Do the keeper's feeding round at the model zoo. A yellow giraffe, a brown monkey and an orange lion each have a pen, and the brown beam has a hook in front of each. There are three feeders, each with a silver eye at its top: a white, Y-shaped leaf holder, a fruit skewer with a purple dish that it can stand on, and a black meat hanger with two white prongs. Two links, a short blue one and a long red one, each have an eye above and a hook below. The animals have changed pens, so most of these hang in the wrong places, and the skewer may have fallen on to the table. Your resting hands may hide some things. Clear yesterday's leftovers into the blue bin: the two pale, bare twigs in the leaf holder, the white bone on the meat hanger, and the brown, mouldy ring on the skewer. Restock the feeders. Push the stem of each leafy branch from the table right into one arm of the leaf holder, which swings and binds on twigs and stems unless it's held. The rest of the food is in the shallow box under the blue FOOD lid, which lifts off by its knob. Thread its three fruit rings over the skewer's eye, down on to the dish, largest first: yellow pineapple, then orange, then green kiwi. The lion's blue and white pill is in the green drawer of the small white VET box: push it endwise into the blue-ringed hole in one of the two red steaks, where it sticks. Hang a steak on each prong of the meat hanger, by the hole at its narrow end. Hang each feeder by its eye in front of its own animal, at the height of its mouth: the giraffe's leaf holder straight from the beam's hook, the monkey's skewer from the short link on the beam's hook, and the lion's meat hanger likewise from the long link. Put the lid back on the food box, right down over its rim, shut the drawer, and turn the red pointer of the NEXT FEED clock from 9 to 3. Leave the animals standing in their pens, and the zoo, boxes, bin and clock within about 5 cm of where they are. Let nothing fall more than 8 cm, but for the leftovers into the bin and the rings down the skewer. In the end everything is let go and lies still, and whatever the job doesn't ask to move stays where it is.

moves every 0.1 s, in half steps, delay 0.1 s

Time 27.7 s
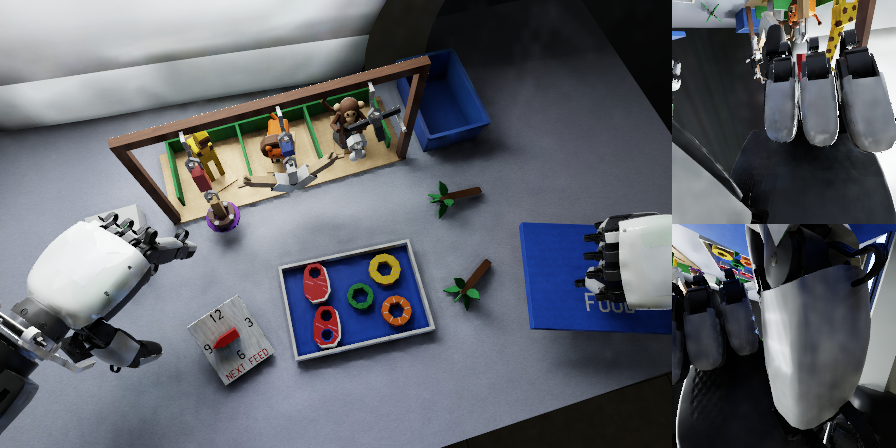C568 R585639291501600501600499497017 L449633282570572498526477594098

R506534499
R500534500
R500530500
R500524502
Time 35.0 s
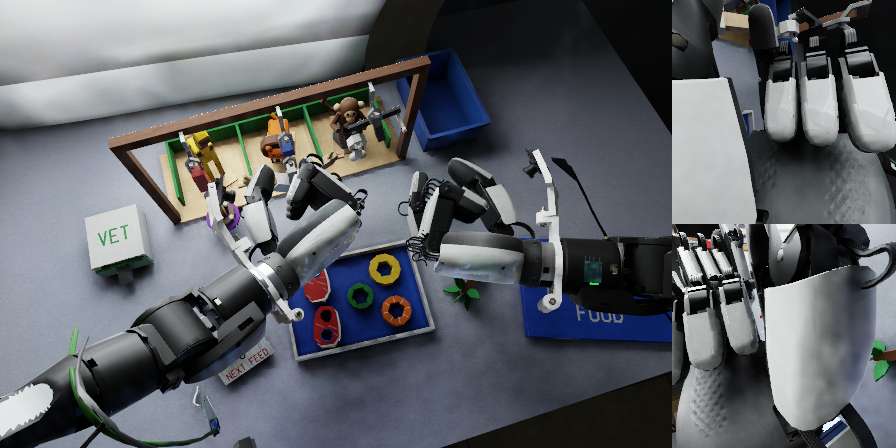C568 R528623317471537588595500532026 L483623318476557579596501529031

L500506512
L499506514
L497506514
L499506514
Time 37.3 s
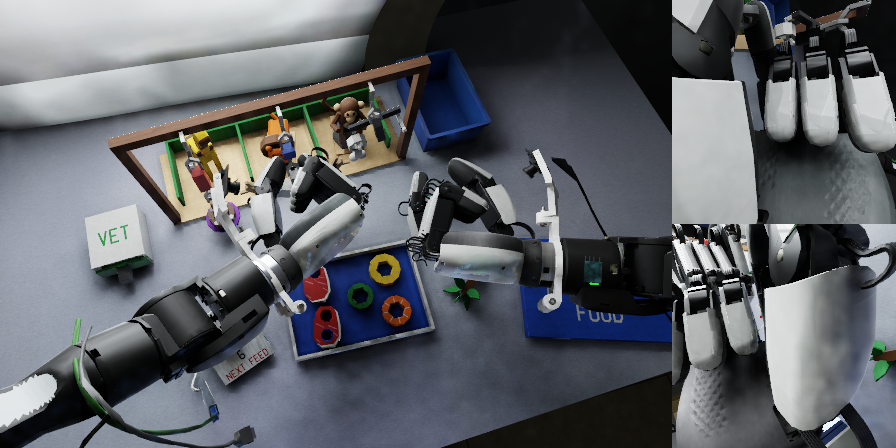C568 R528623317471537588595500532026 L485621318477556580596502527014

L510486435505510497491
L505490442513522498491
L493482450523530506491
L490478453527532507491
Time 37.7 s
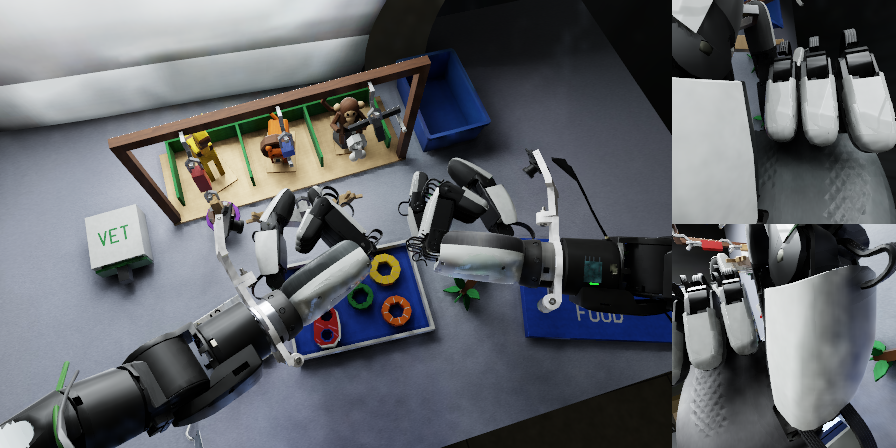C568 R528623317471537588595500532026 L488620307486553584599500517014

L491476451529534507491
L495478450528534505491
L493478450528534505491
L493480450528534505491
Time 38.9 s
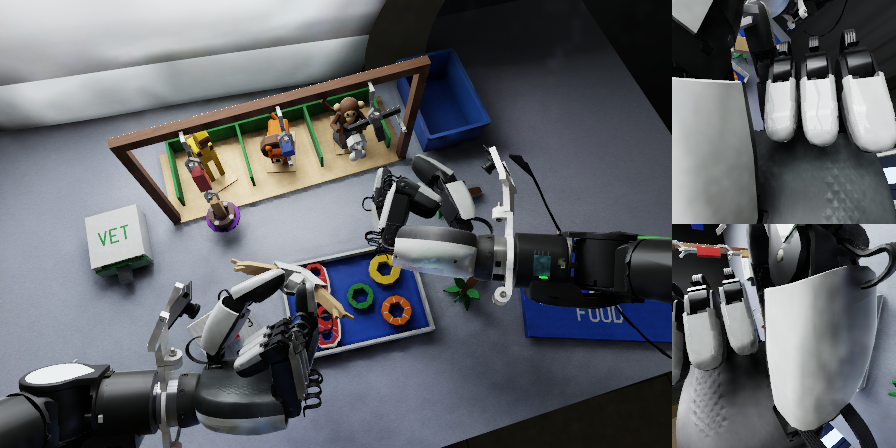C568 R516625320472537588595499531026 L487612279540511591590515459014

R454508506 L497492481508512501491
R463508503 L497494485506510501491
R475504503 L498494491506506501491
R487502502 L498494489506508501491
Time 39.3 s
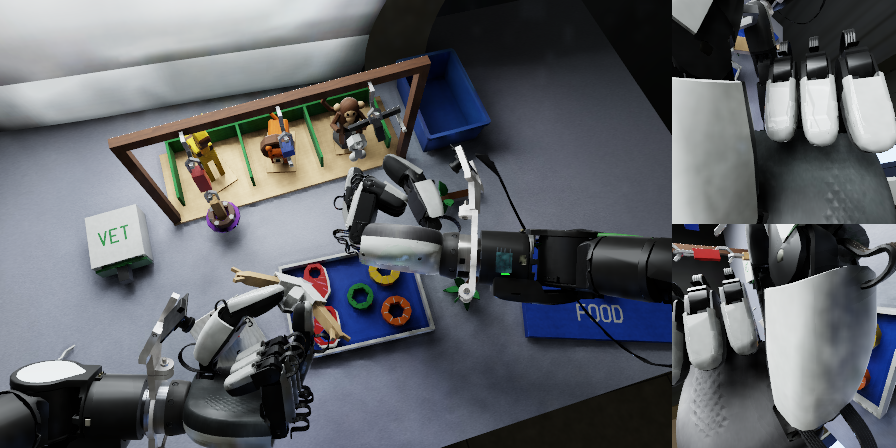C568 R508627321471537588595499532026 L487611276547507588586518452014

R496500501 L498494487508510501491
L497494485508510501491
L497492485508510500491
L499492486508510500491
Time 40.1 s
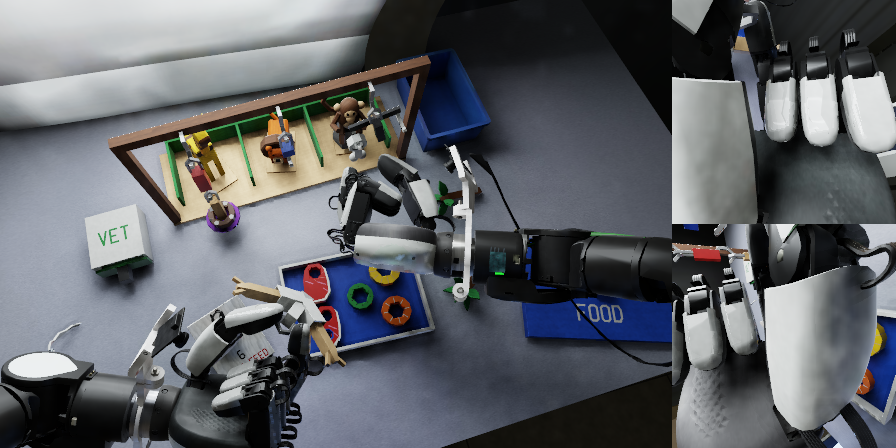C568 R508627321471537588595499532026 L487610271557502582580523445014

L498496502
L498496500
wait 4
R495506513
R489510524
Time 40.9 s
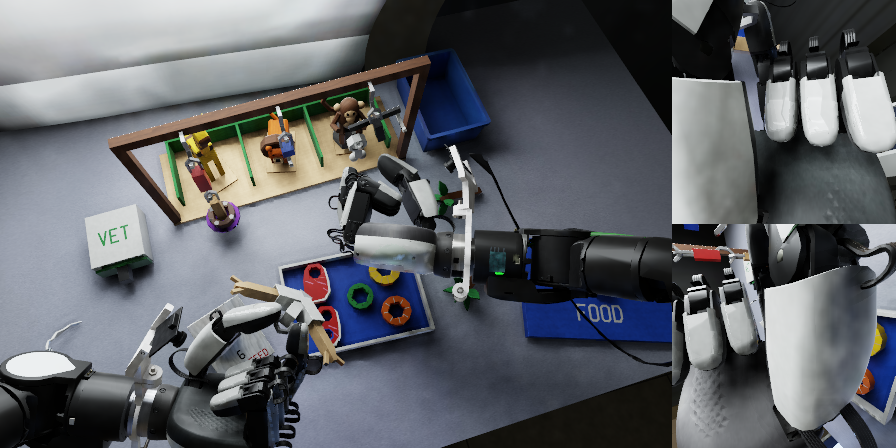C568 R508627322471538588595500531025 L486609271557501582580524445014

R489510528500500502500
R488508522
R491508517
R491506515
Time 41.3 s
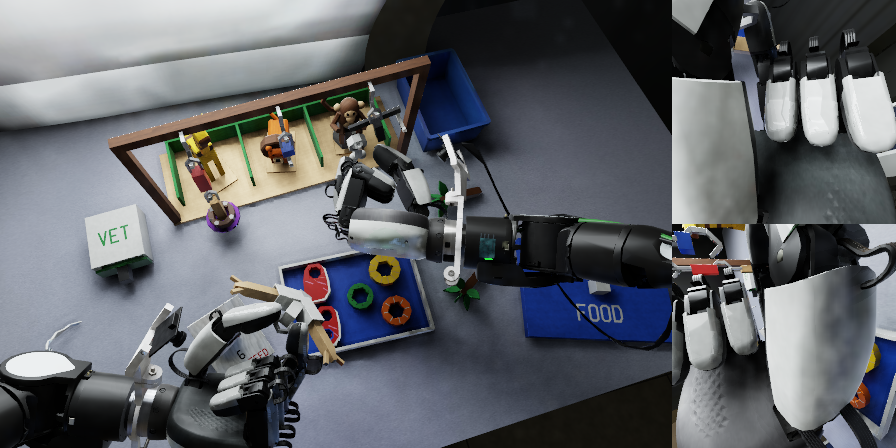C568 R506629327471538588595500531025 L486609271557501582580524445014

R492506513
R492504513
R494504509
R495502507
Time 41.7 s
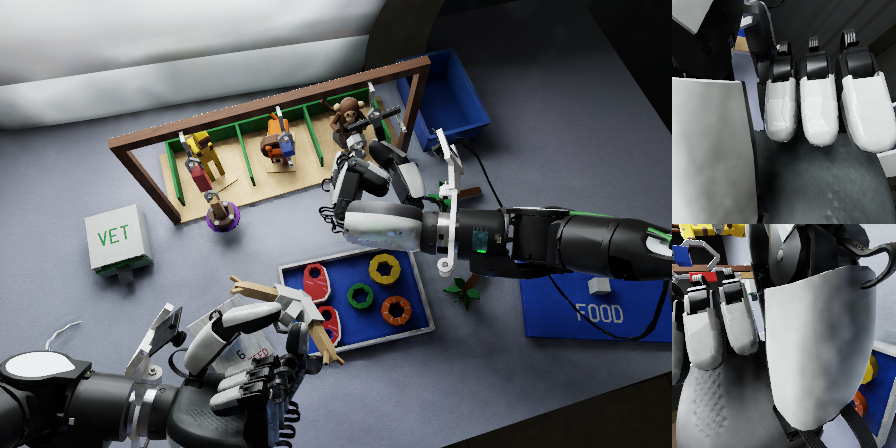C568 R505631329471538588595500531025 L486609271557501582580524445014

R497502506
R497500504500500500476
R498500502500500500476
R498498500500500500488
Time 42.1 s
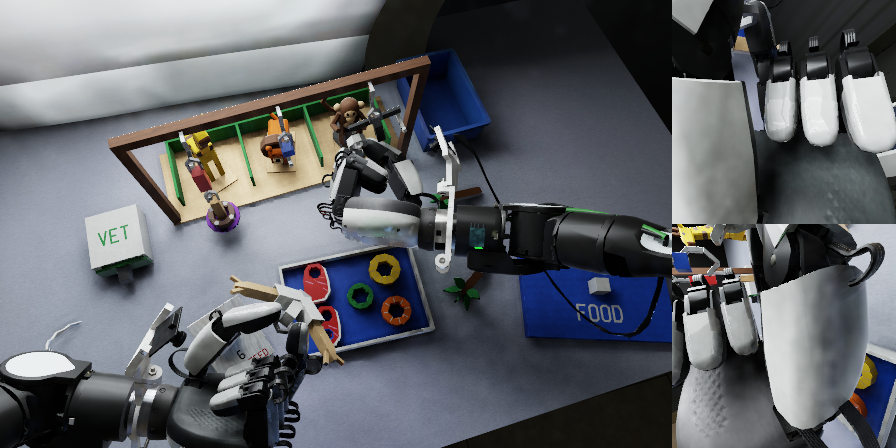C568 R505631330471538588595500531009 L486609271557501582580524445014

R498500498500498500495
R498500498500498500495
R500500500500500500495
hold
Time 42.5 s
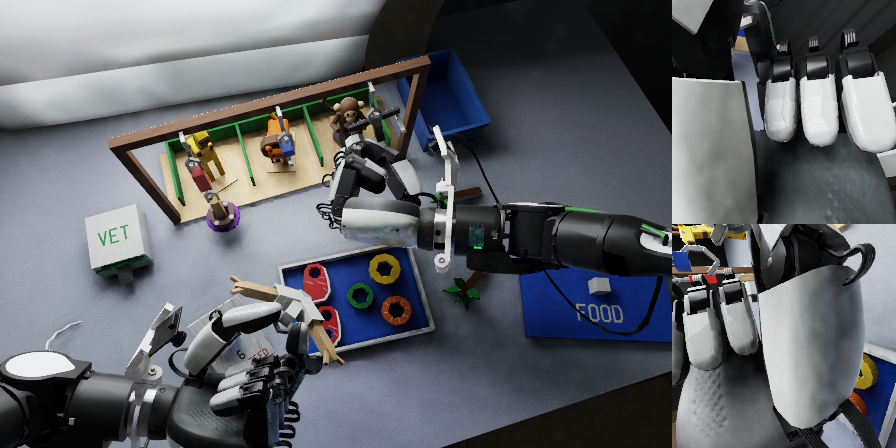C568 R505631330471538588595500531009 L486609271557501582580524445014

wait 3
R498494491487500495495
R495490483473500491495
R497484481468500486495
R499480484468500486495
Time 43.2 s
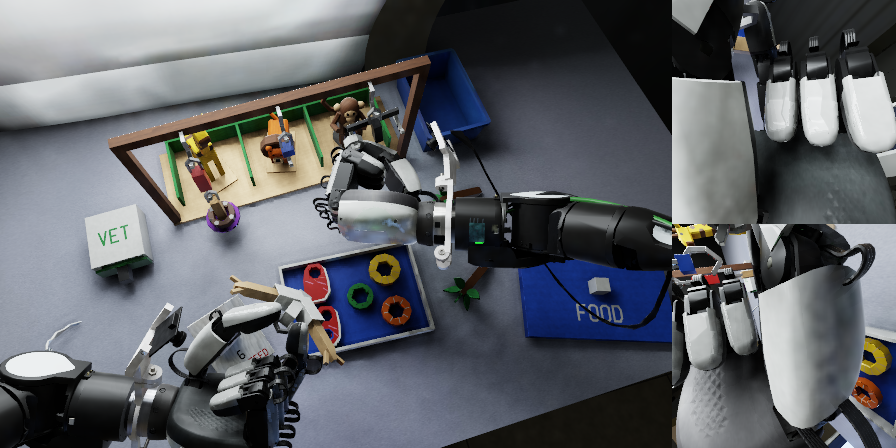C568 R504630328473554580595501531009 L486609271557501582580524445014

R500478488468502486495
R500476488468500488495
R500474488477498492495
R500472490485498495495
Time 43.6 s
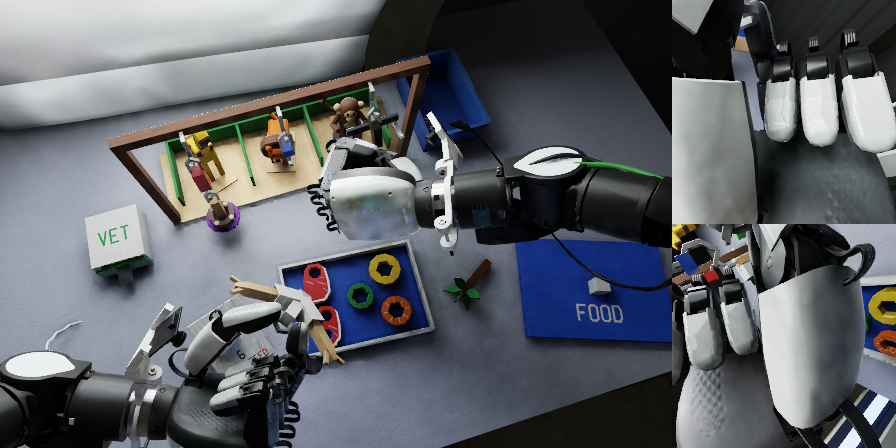C568 R504629324480574564595499530009 L486609271557501582580524445014

R506470477492498499495
R512464468
R542478473
R567488488
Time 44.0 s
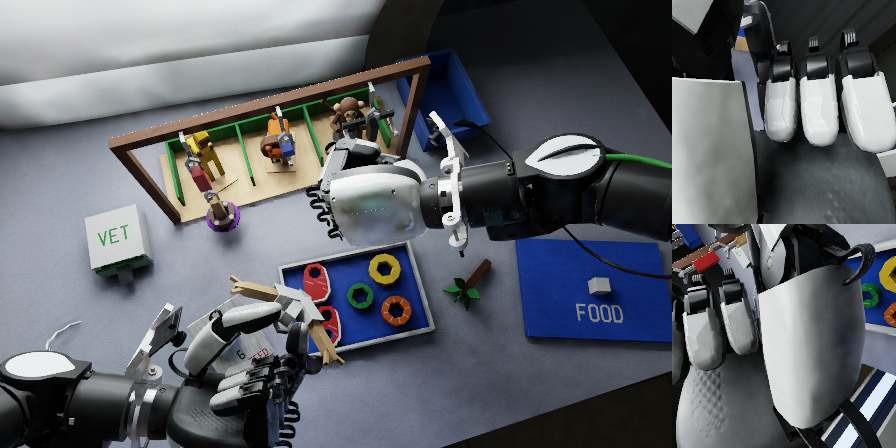C568 R505623318478576561594501533009 L486609271557501582580524445014

R563496502500500500495
R567502523
R567504533502502498495
R573508542
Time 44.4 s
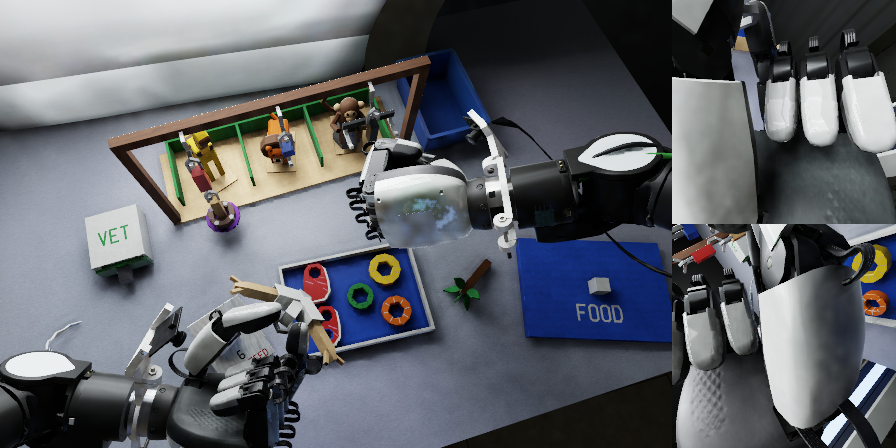C568 R515623320478576561594501533009 L486609271557501582580524445014

R559506533
R549512544502502498495
R541518554504502501495
R543524565
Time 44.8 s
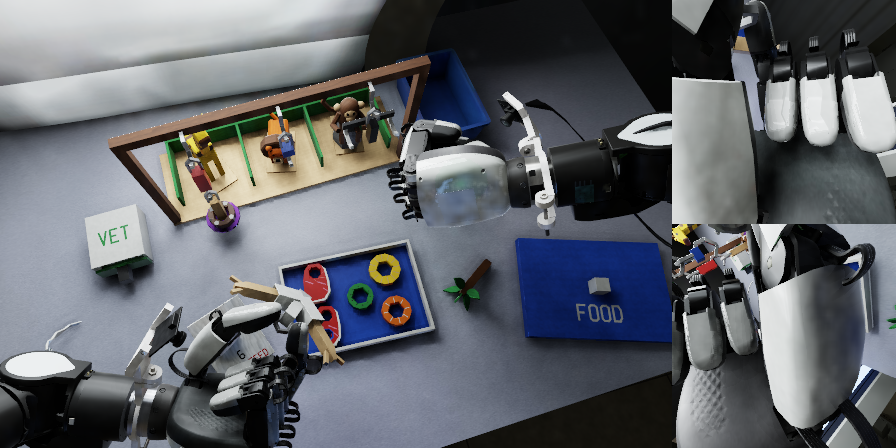C568 R527624329478574563595500532009 L486609271557501582580524445014

R529520542
R524518543502500500495
R527520550504500503495
R535524562
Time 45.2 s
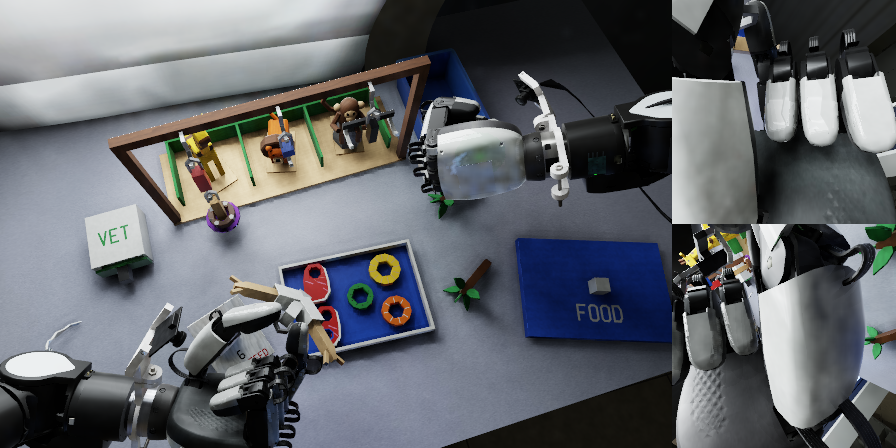C568 R532627337478573564595501532009 L486609271557501582580524445014

R530520546502504498495
R524520545504504501495
R518524544
R517530542502500500495
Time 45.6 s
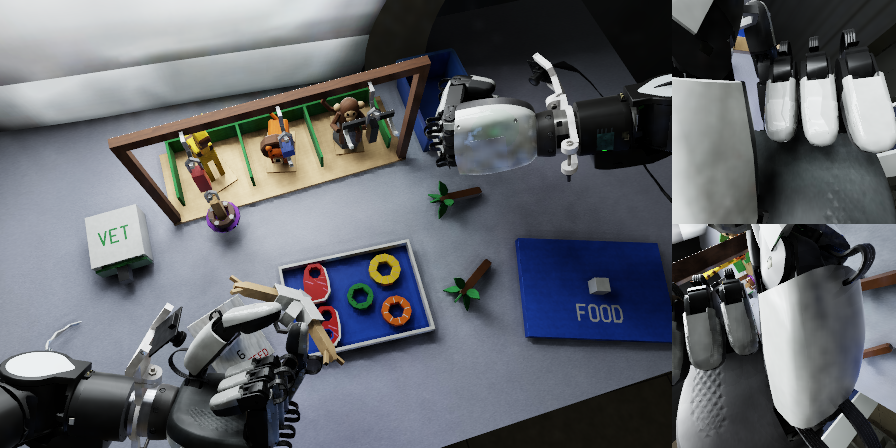C568 R538630348479572566595501530009 L486609271557501582580524445014

R514524533
R502524523
R492524519
R491522517
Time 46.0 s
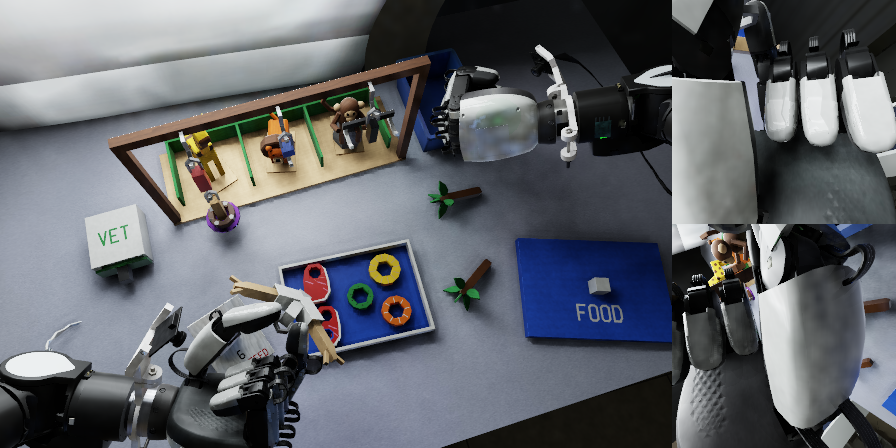C568 R540633353479571568596500529009 L486609271557501582580524445014

R492520513
R494518509
R494516509
R494514509
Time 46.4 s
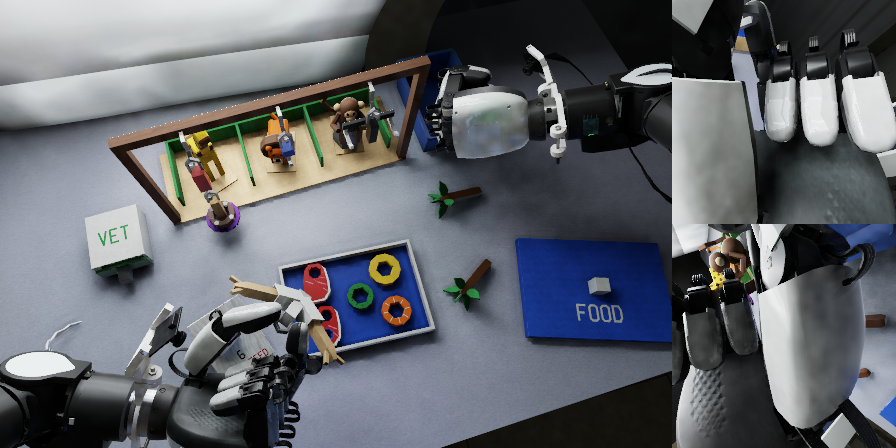C568 R539637356479571567596500530009 L486609271557501582580524445014

R496514509
R497512506
R498508502
R498504500
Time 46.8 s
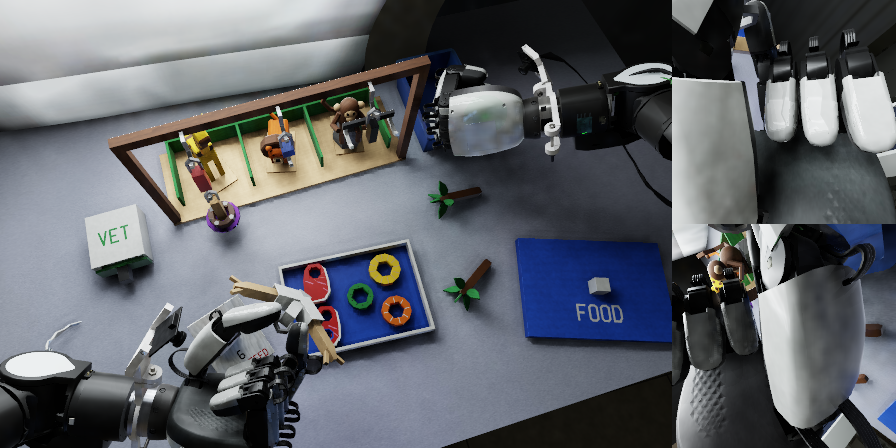C568 R539638358479571567596500530009 L486609271557501582580524445014

hold
hold
R500500500500502500522
R500500498500500500522
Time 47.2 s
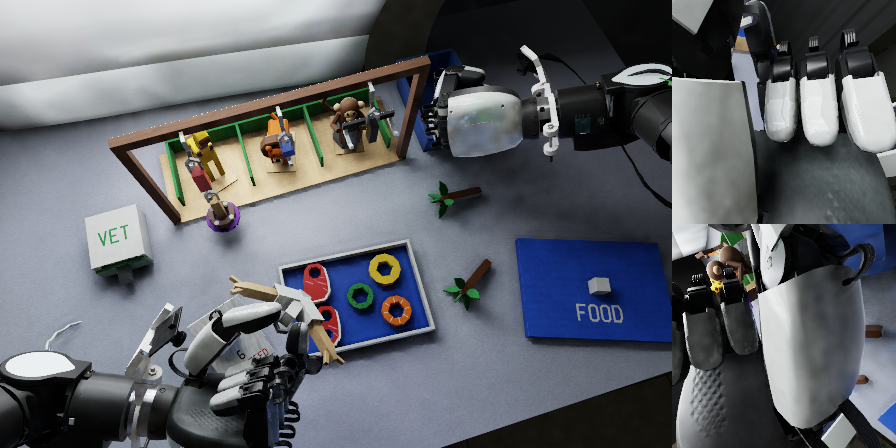C568 R539638358479571567596500529009 L486609271557501582580524445014

R498500498500500500515
R500502500500500500510
R500500500500500500507
R500500500500500500506
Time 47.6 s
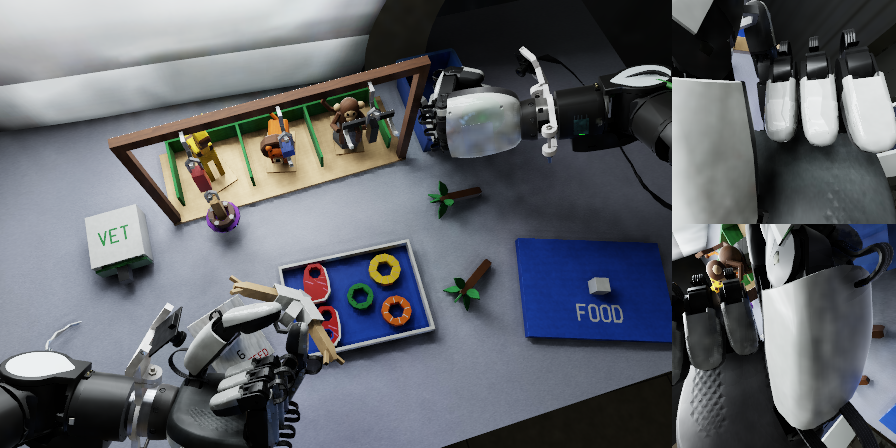C568 R538639357479571567596500530020 L486609271557501582580524445014

R500500500500500500505
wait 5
R505472472
R509444443
R504440425511492498500
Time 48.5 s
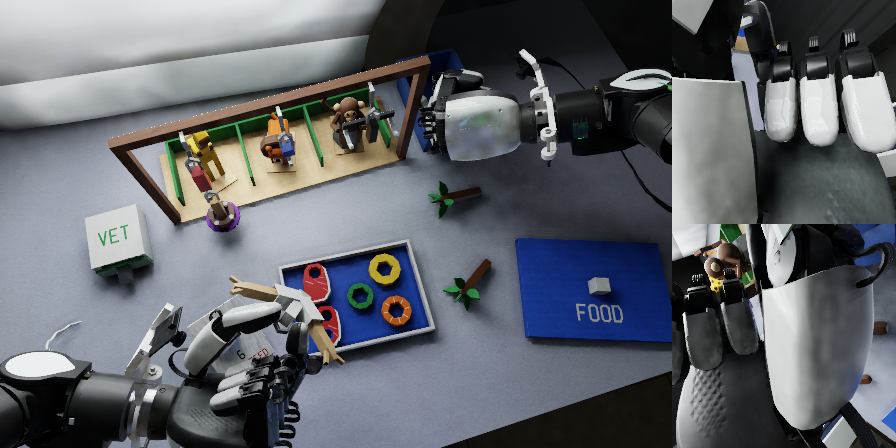C568 R537637352479572566595500530020 L486609271557501582580524445014

R500450423521484496500
R501474441513488496500
R496486444513486496500
R483490438519482495500
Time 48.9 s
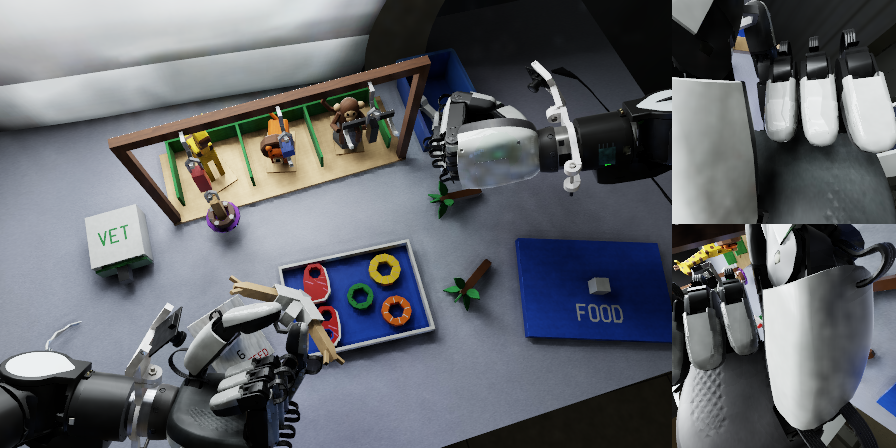C568 R537629343474563573593494538021 L486609271557501582580524445014

R483494440515484497500
R481494437515484497500
R480490435520482493500
R482492442513484494500
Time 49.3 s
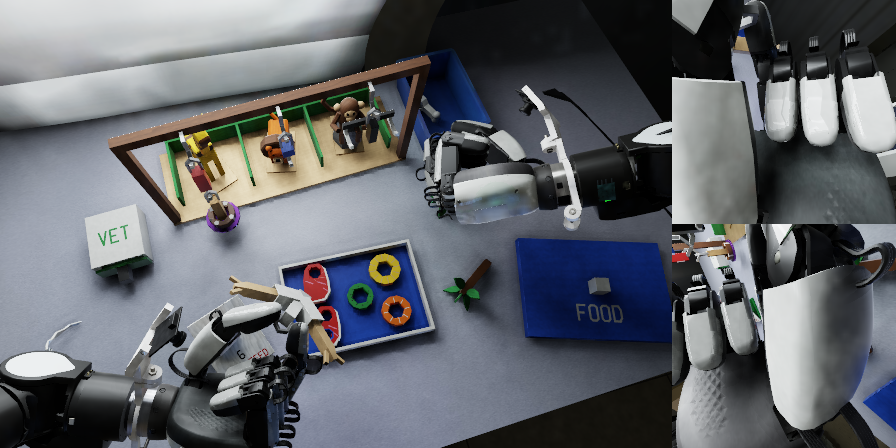C568 R532627331466553578587486548021 L486609271557501582580524445014

R481492439515484497500
R478488435521482496500
R482494442515484497500
R481492439515484497500
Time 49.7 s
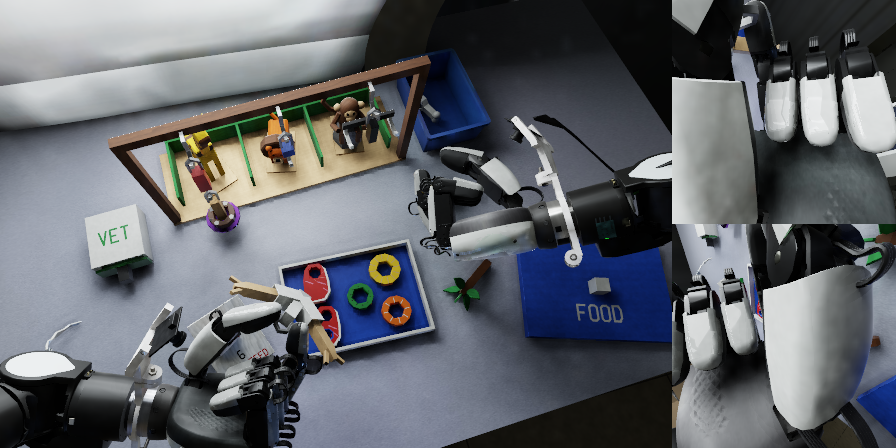C568 R527625318456543579579476557021 L486609271557501582580524445014

R480490435519482495500
R480492443515484495500
R478492441515484497500
R477488437521482496500
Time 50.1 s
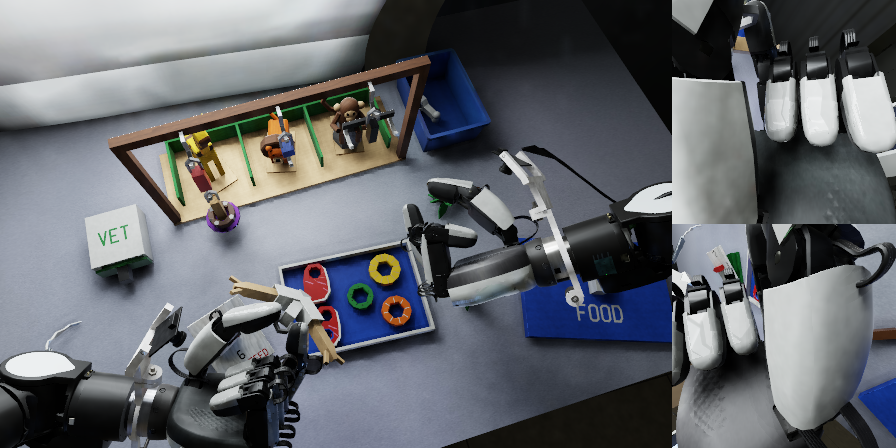C568 R523623308448533579571466561021 L486609271557501582580524445014

R480492443515484495500
R479492439515484497500
R477488437521482496500
R480492443515484497500
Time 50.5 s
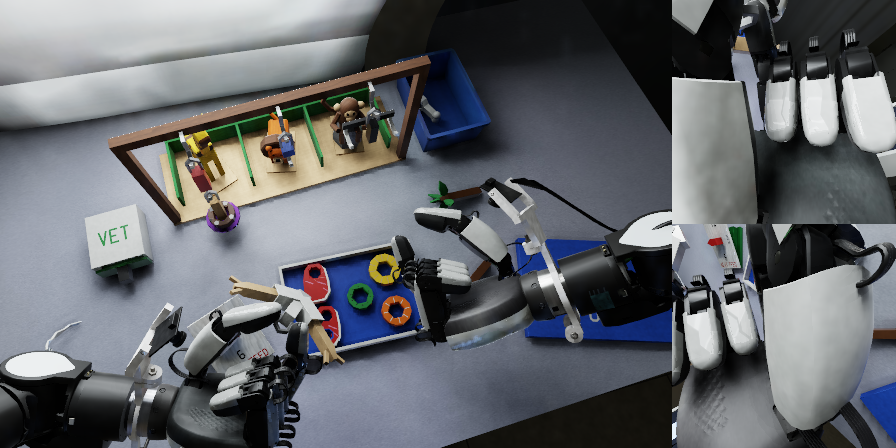C568 R518622296439524576562455564021 L486609271557501582580524445014

R478490441515484497500
R475488436521482496500
R478490443517484497500
R476488443515484497500
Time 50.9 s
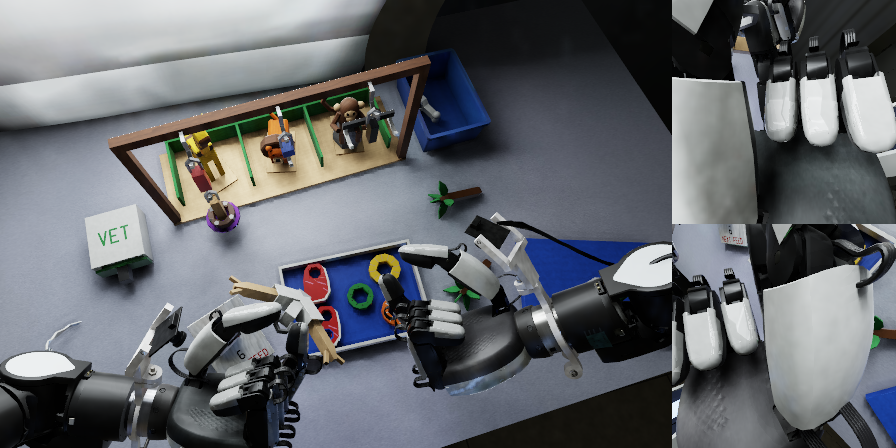C568 R513620285431517570553445565021 L486609271557501582580524445014

R475486438521480496500
R477486447519484497500
R476486445516484499500
R477488447519484497500
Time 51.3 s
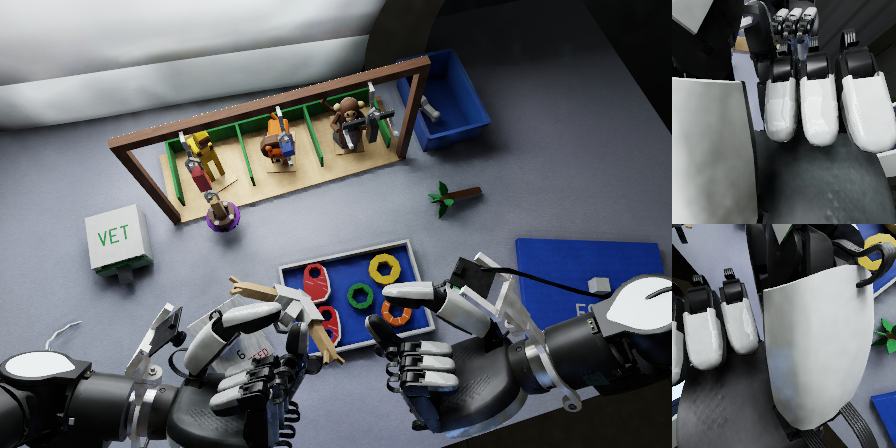C568 R510618275423511563543435563021 L486609271557501582580524445014

R477488449516486499500
R484490466508492500500
R487492471508492500500
R489490473510492500500
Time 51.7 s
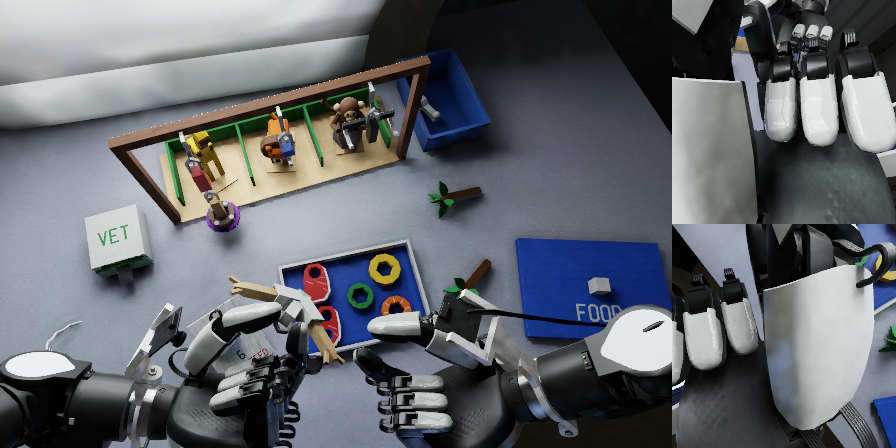C568 R506617267418506557537429560021 L486609271557501582580524445014

R488492475508492500500
R490492480506494499500
R491492484506496501500
R493492484506496501500
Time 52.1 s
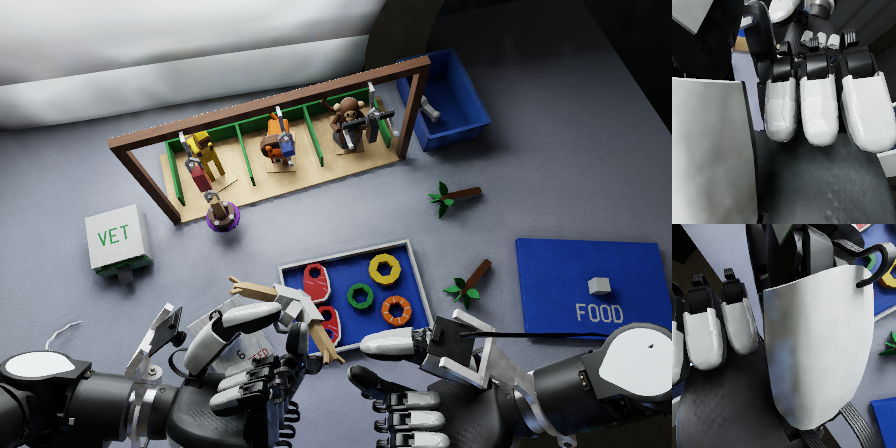C568 R505616263416504554534426558021 L486609271557501582580524445014

R493496484504496499500
R493496484504494499500
R492494486504494501500
R495494493
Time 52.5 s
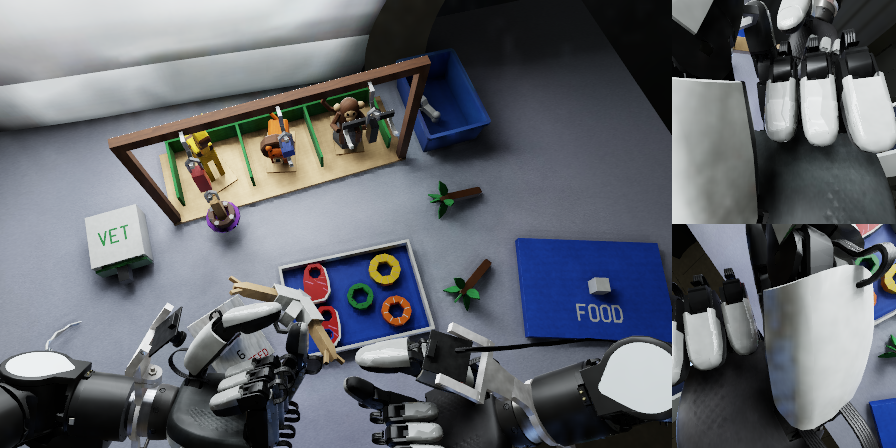C568 R504616261415504552531424557021 L486609271557501582580524445014

R496496497
hold
hold
hold
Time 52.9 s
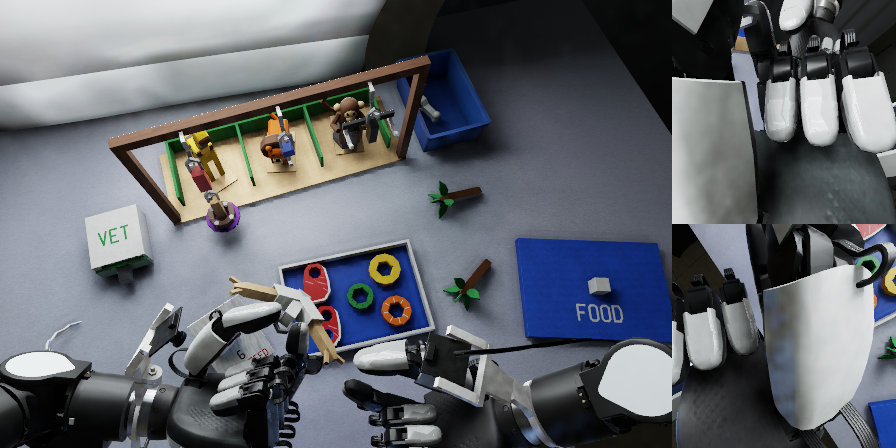C568 R504616260414503551531424557021 L486609271557501582580524445014

R488500508
R479504514
R475502516
R484502511
R486502508
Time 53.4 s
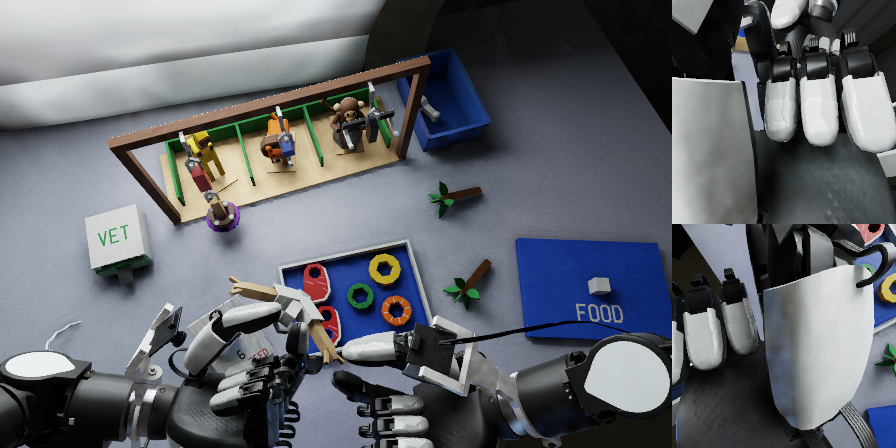C568 R500616263414503552532424557021 L486609271557501582580524445014

R488504508
R486502512
R488502512
R488502512
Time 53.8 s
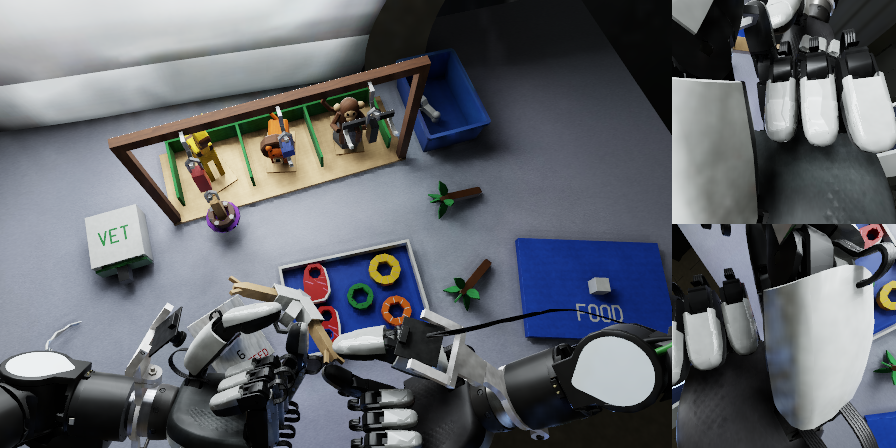C568 R498616264414503552532424557021 L486609271557501582580524445014

R490502510
R490502508
R495502505
hold
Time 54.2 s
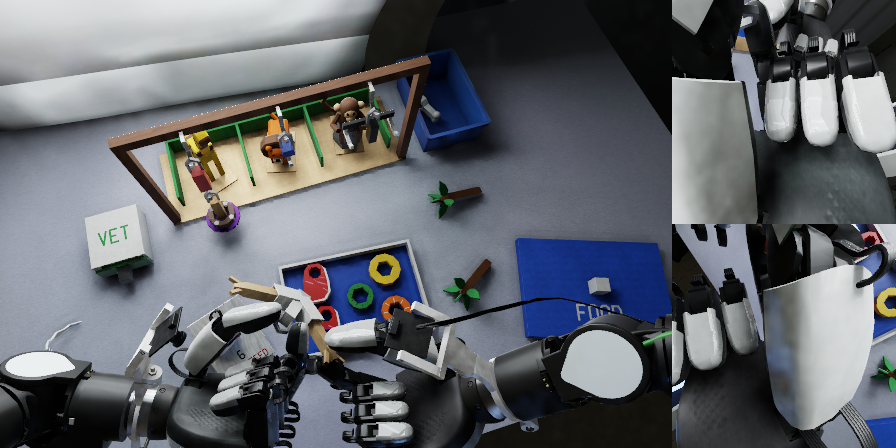C568 R497616265414503551532424557021 L486609271557501582580524445014

hold
hold
R500502502500500500477
R500502502500500500477
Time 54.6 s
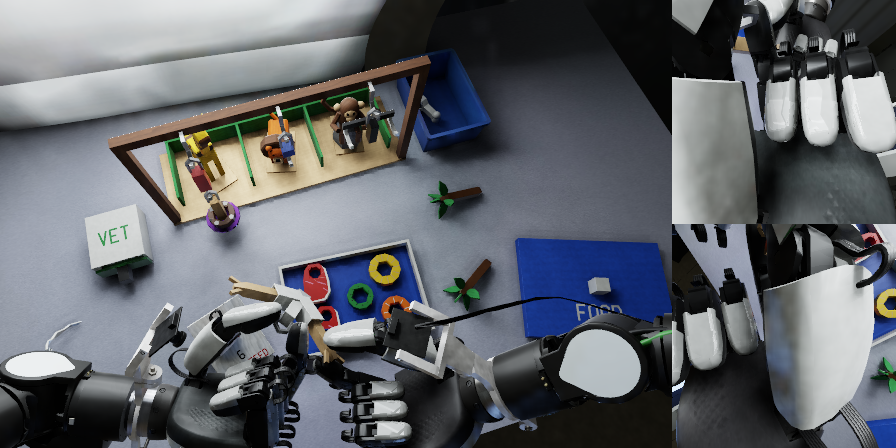C568 R497616265414503551532424557018 L486609271557501582580524445014

R500500500500500500488
hold
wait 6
R508494489
R516488481
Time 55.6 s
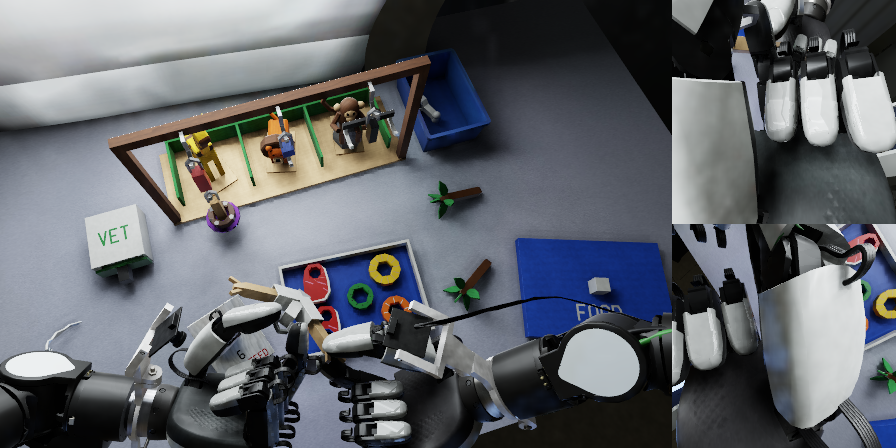C568 R497616265414503551532424557008 L486609271557501582580524445014

R519484473
R520486471 L497504504
R527486477498504500496
R536488484496506501496
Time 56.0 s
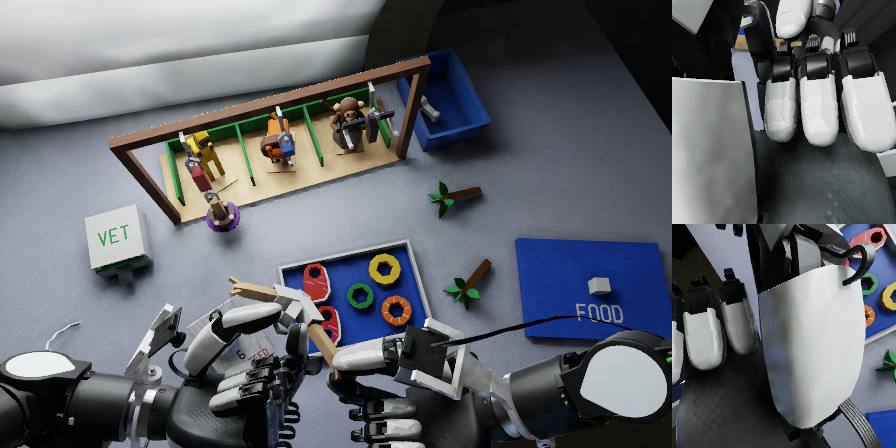C568 R500613260414502551532425558008 L486609271556501583580524445014

R539500521489514504496
R538512558483520505496
R533520571483520503496
R535520576483520503496
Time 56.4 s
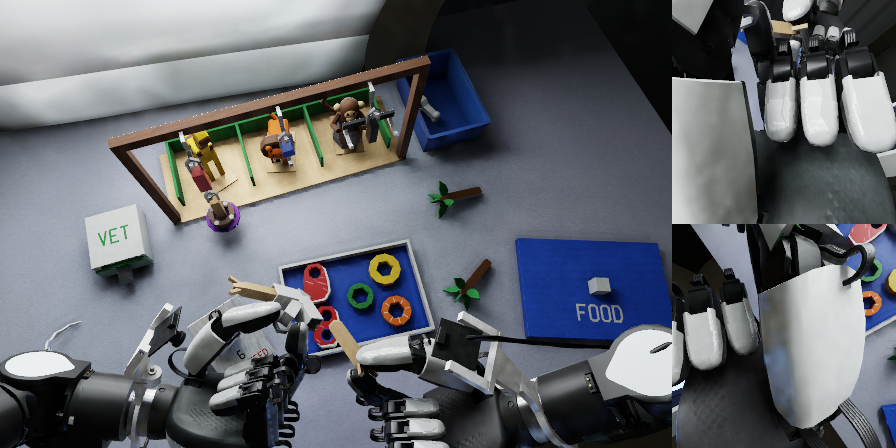C568 R506613266419503559541432561008 L486609271556501583580524445014

R533518573482518507496
R531518573482518507496
R531520573482520507496
R530516571482518509496
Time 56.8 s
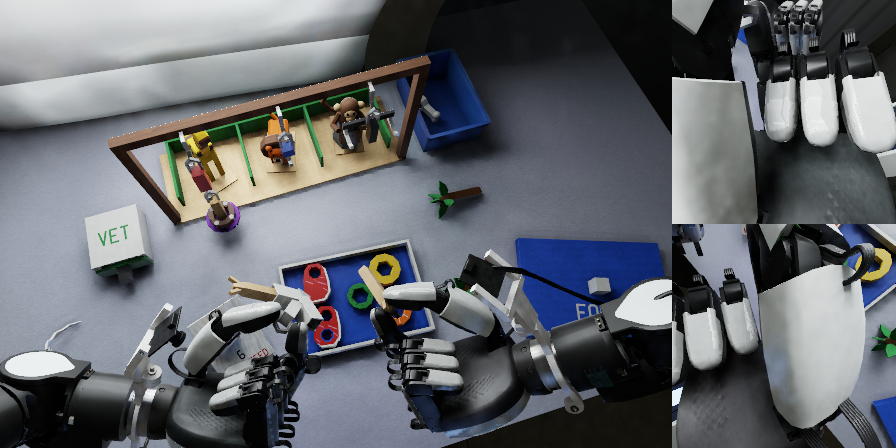C568 R512615281427507568553442562008 L486609271556501583580524445014

R530518571482518507496
R529518573482518507496
R529516573482518509496
R530516571484518509496
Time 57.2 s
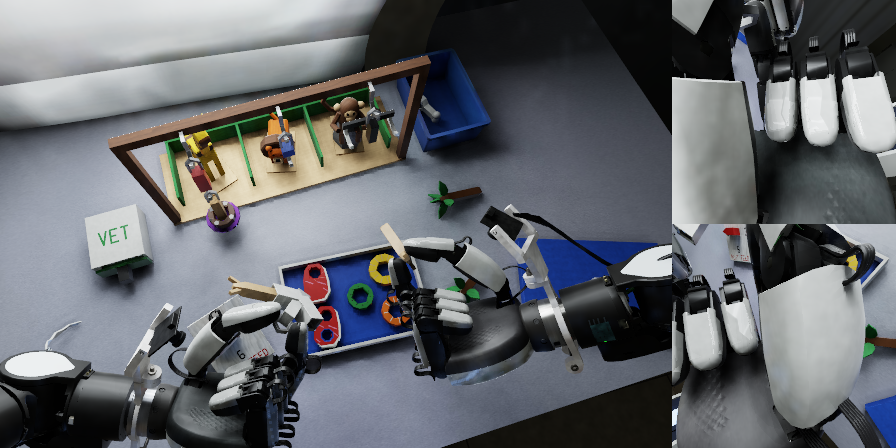C568 R518618294436512576564454561008 L486609271556501583580524445014

R530518571484518507496
R530518571482518507496
R528514570484516509496
R528514570484516509496
